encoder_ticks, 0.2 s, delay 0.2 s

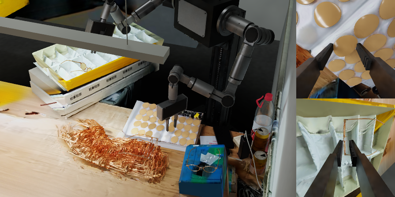R joints 151 -78 -93 -92 16 127 -88, 506 -332 313, 43 3 -90, 90 6 43, 12. L joints -112 -88 141 -98 -19 109 36, 381 221 78, 1 1 -100, -100 2 -1, 44. Camera 1309 1298 1375, -46 -64 -62, -81 59 0
3768,1156,988,997,2233,3495,1049,12,778,1052,3654,932,1833,3292,2453,44

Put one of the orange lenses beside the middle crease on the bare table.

3762,1155,990,991,2235,3493,1051,11,740,935,3626,1002,1862,3247,2332,25
